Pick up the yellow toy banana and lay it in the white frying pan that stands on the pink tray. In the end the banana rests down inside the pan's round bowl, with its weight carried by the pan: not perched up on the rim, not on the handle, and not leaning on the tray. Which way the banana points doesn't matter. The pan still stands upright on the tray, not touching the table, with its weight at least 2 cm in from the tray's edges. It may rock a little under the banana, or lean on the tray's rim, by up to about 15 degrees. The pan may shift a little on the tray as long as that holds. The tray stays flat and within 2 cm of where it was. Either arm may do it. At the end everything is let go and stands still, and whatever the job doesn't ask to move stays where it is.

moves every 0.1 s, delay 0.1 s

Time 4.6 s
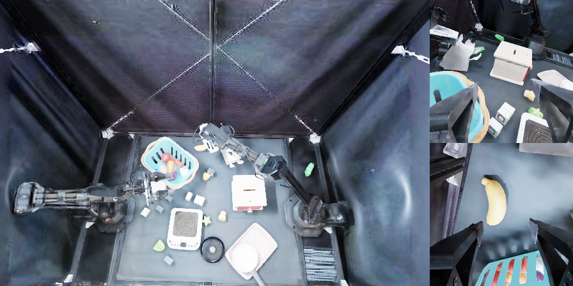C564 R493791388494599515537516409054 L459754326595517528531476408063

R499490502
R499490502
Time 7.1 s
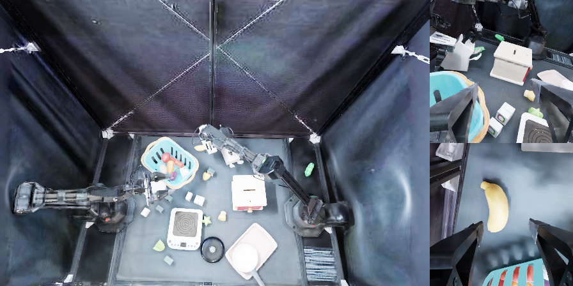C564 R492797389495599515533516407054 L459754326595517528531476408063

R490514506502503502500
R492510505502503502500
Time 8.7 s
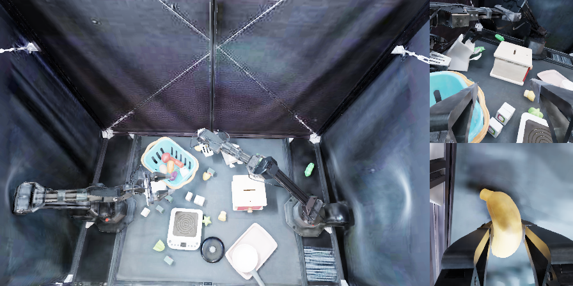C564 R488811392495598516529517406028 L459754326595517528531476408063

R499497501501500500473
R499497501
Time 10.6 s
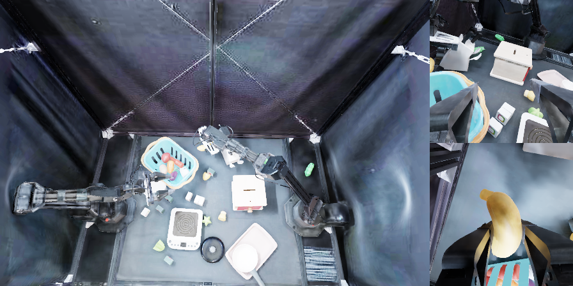C564 R493793386493599514549516414028 L459754326595517528531476408063

R510428465502481503490
R511436455502481503490
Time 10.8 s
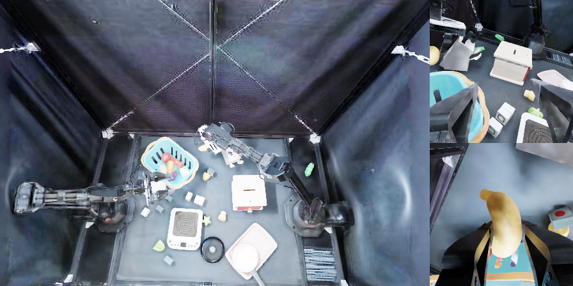C564 R495783381491599513558516420028 L459754326595517528531476408063

R513444449501481503490
R512459448501483502490
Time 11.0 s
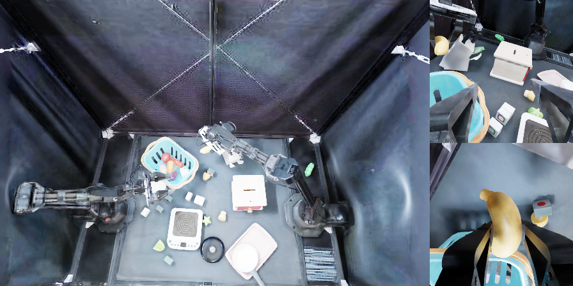C564 R498774374489599512567516427028 L459754326595517528531476408063

R511471451501485503490
R510481455501486502490
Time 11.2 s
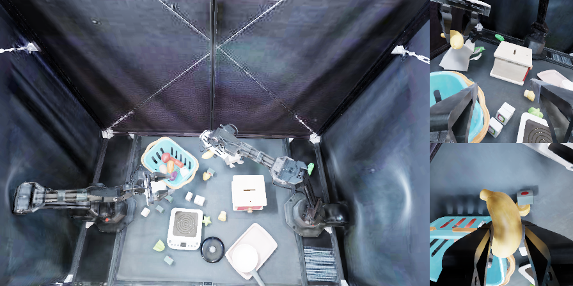C564 R500769365488599510574516434028 L459754326595517528531476408063

R506484470502491503490
R506487470502491502490
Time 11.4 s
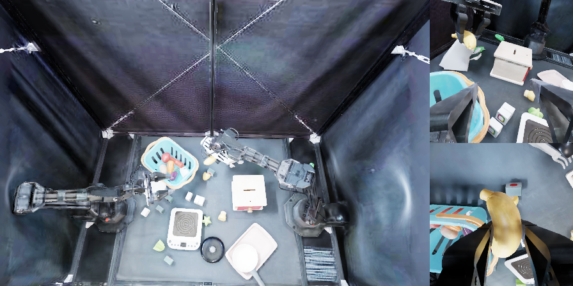C564 R501768358487599509578516440027 L459754326595517528531476408063

R507491466502489502490
R509492459501487502490
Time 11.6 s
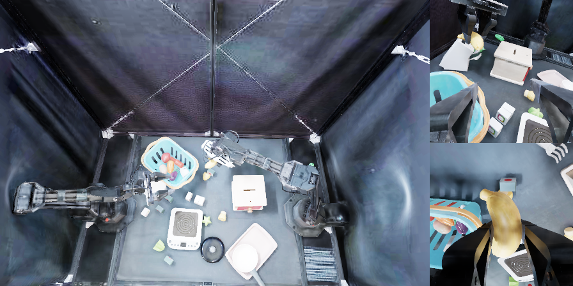C564 R503768354487599509581516443027 L459754326595517528531476408063

R505492468501490503490
R505493468501490503490
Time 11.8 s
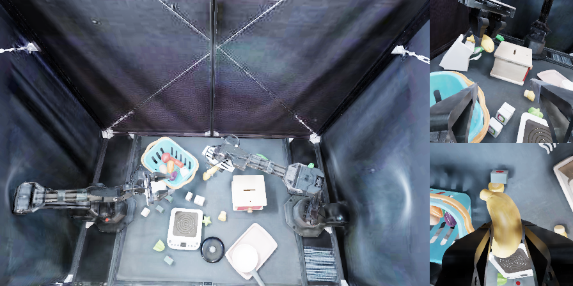C564 R504768347486599508584516449027 L459754326595517528531476408063

R507494466501490502490
R509494459501488502490
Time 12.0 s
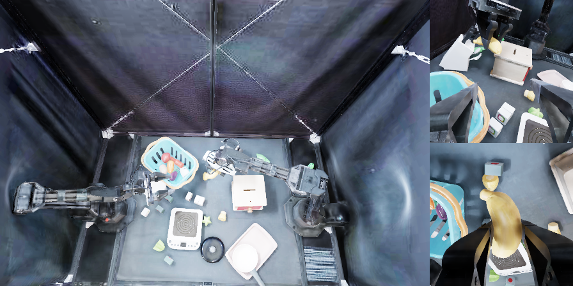C564 R506768343485599507587516453027 L459754326595517528531476408063

R505494469501490502490
R505494469501490502490
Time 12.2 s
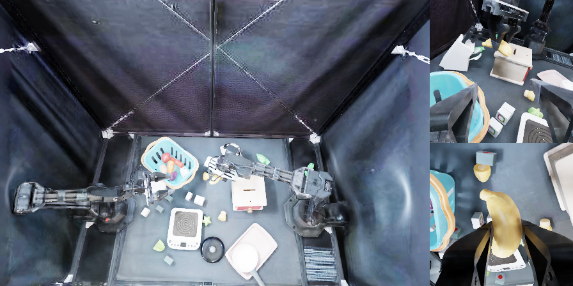C564 R507768336485599506590516458027 L459754326595517528531476408063

R508495466501489502490
R509496459501487502490
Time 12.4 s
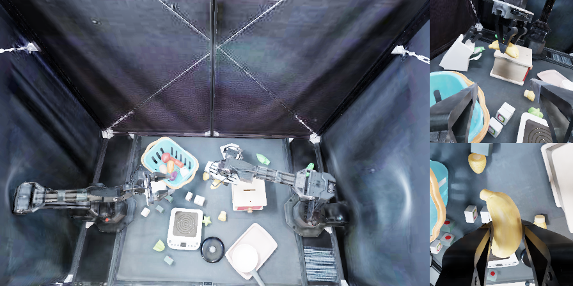C564 R508769332485599505591516463027 L459754326595517528531476408063

R505495469501490502490
R505496469501490502490
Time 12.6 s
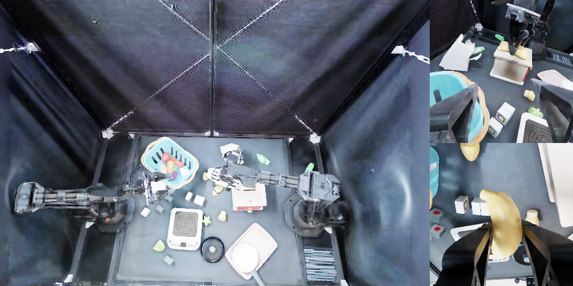C564 R510769325484599505594516469027 L459754326595517528531476408063

R508498466501490502490
R509497459500487502490
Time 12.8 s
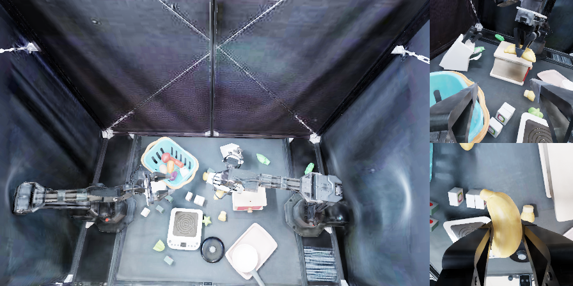C564 R511770320484599504595517474027 L459754326595517528531476408063

R505497468500490502490
R506498470501490502490
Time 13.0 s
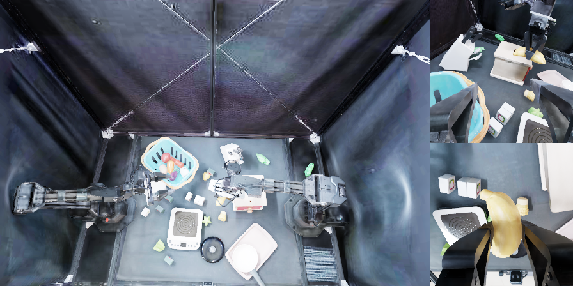C564 R512770314483599503597517480027 L459754326595517528531476408063

R508500467501490501490
R510500459501487502490
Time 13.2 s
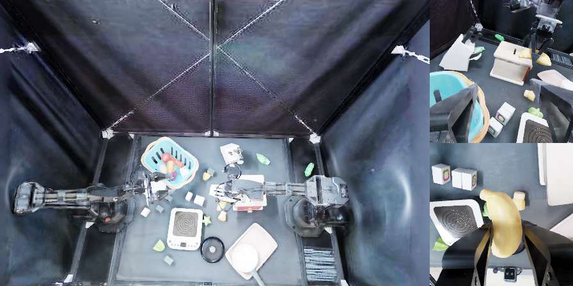C564 R513771311483599502597517483027 L459754326595517528531476408063

R507499469500490501490
R508500471500490502490
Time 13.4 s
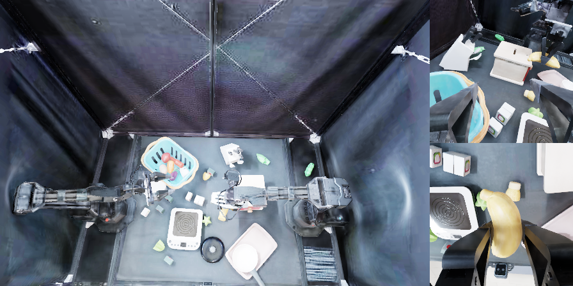C564 R515771302483599501598517491027 L459754326595517528531476408063

R511503469500489502490
R514504461501487501490
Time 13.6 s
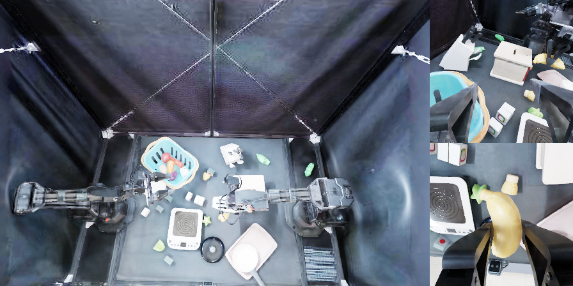C564 R517772299483599500598517496027 L459754326595517528531476408063

R509502470501490501490
R510504472500490501490
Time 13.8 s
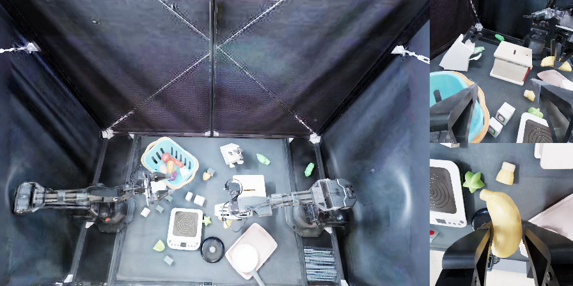C564 R519774292483599499598517503027 L459754326595517528531476408063

R513507471500490502490
R516510465500487502490
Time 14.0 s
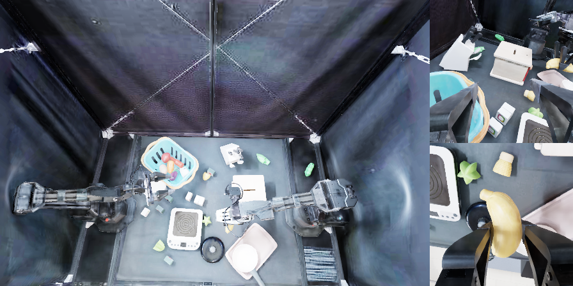C564 R521775288483599498598517507027 L459754326595517528531476408063

R511505472500490502490
R513508474500490501490
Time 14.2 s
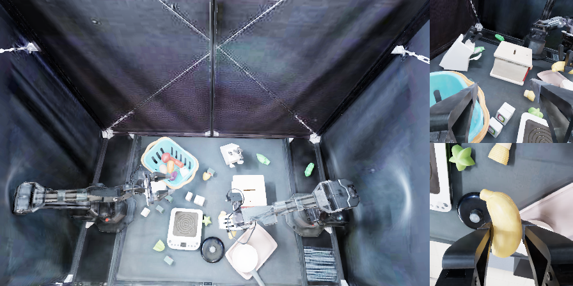C564 R523777282483598497597518514027 L459754326595517528531476408063

R516511473500489501490
R519514467500487501490
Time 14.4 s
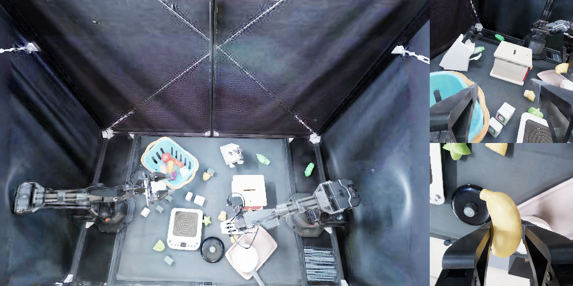C564 R526779279483598496597518518027 L459754326595517528531476408063

R513508475500490501490
R514509476500490501490
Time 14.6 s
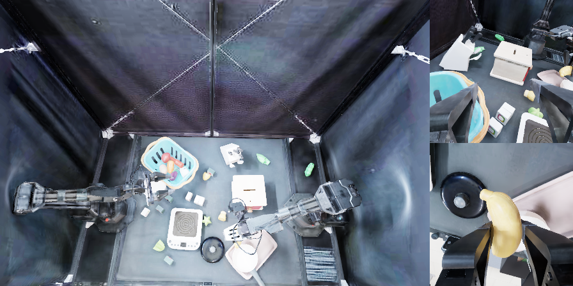C564 R529782274483598495595517525027 L459754326595517528531476408063

R517512474500489501490
R519514469500488501490
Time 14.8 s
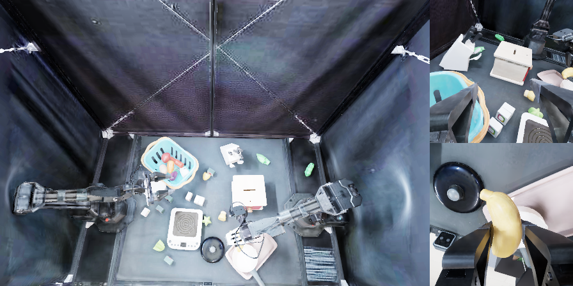C564 R531784270484598494594517529027 L459754326595517528531476408063

R514510475500490501490
R512509481500492501490
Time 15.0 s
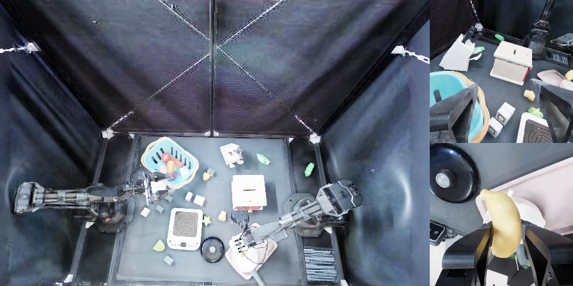C564 R534786265484598493592518535027 L459754326595517528531476408063

R510509483500493501490
R511510484500492500490
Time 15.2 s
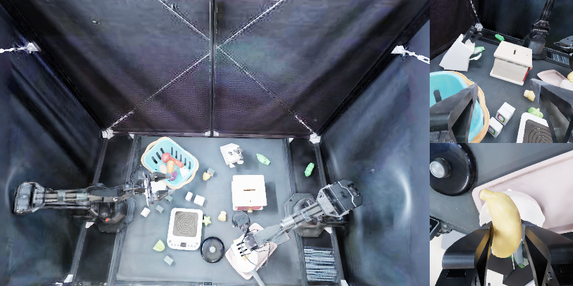C564 R536788263484598492591518538027 L459754326595517528531476408063

R510508485500493500490
R508507488501494500490
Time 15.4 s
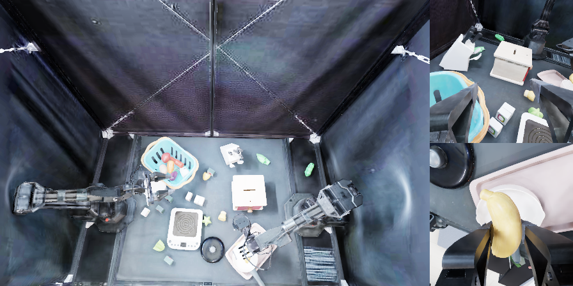C564 R537789260484598491589519542027 L459754326595517528531476408063

R507507489501495500490
R506507490501495500490
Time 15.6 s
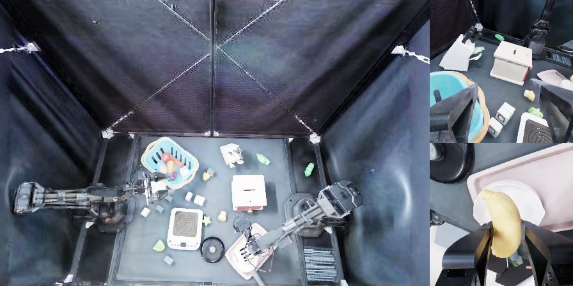C564 R539790259484598491588519544027 L459754326595517528531476408063

R506506491501496500490
R506506492501496500490
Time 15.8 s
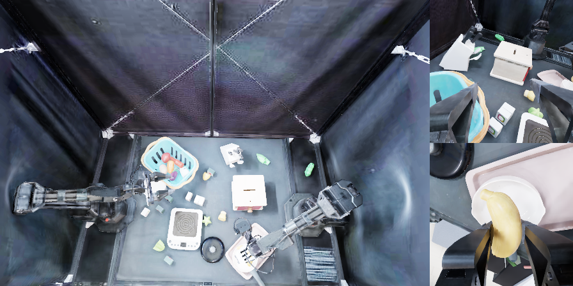C564 R539791257484598491587519546027 L459754326595517528531476408063

R506506492500496500490
R505505494500497500490
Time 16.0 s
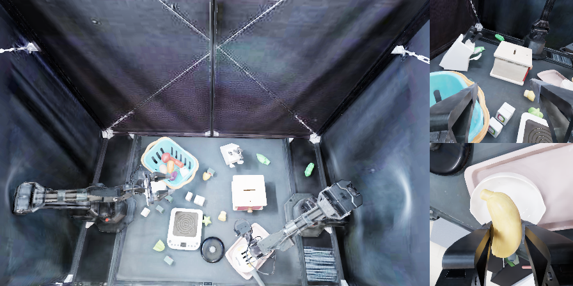C564 R540791256484598490586519547027 L459754326595517528531476408063

R503503496
R502502497
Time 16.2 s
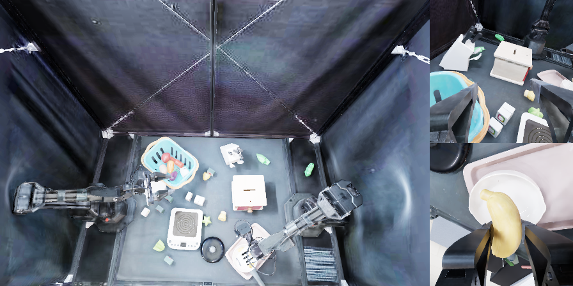C564 R540792256484598490586519548027 L459754326595517528531476408063

R502502498
R502503497
R502502497
R502502497
R502501497
R502502497
R502502498
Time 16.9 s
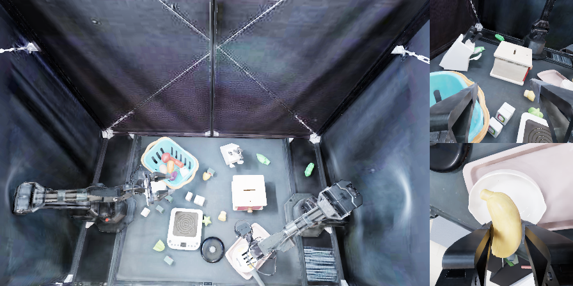C564 R541792256483598490586519548027 L459754326595517528531476408063

R501502499
R501501498
hold
R500504499
R500507499
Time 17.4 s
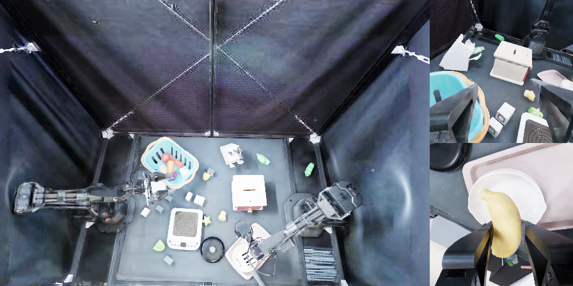C564 R541792255484598490586519548027 L459754326595517528531476408063

R501508499
R501508499
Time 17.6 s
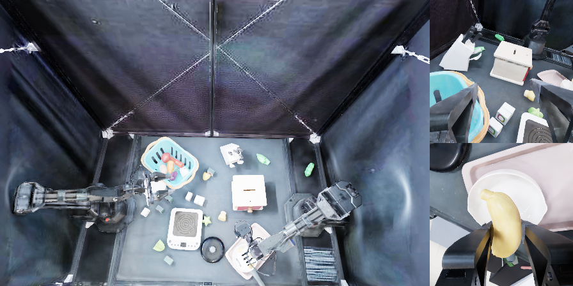C564 R541793255484598490586519548027 L459754326595517528531476408063

R500508498
R500508499
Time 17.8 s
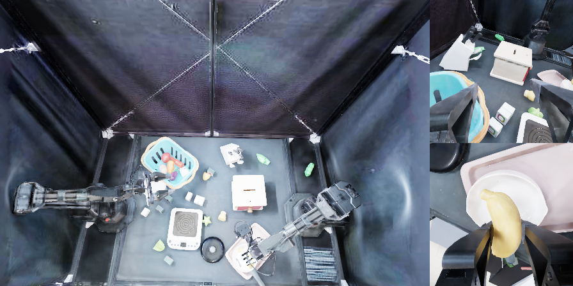C564 R541795255484598490586519548027 L459754326595517528531476408063

R500508499
R500509499
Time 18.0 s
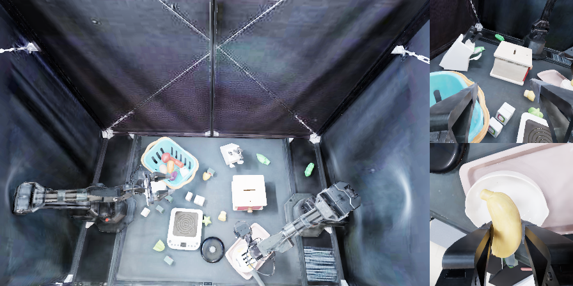C564 R540796255484598490585519548027 L459754326595517528531476408063

R501509500
R501509500
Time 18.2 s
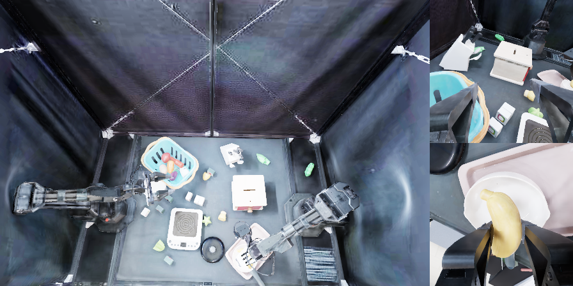C564 R540797255484598490585519548027 L459754326595517528531476408063

R500509499
R501508499
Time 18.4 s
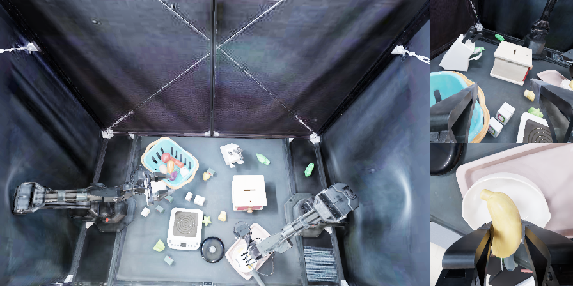C564 R540799255484598490585519548027 L459754326595517528531476408063

R501508500
R501509499
